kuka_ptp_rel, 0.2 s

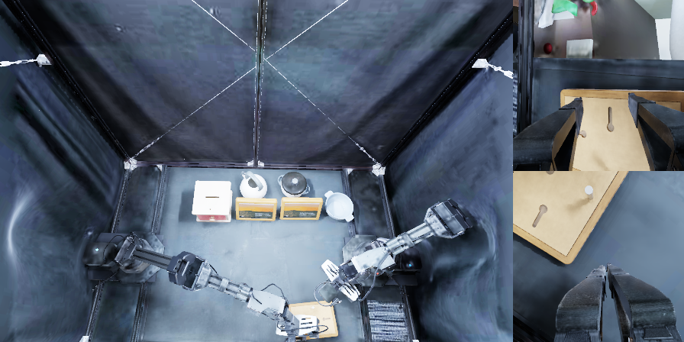R joints 26 -34 60 9 40 -20, -121 -271 88, -26 29 -92, 76 65 -1, 0. L joints -18 56 -49 162 -42 -98, -274 -202 73, -42 -57 -71, -11 80 -58, 40. Camera -215 15 1235, 45 -2 -89, 1 -100 2

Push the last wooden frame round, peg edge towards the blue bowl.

R: PTP_REL {A1 0.69, A2 1.85, A3 -0.88, A4 -0.66, A5 -0.42, A6 1.66}
L: PTP_REL {A1 -0.79, A2 1.32, A3 -2.04, A4 0.42, A5 0.07, A6 0.36}
L: GRIP(40.1)
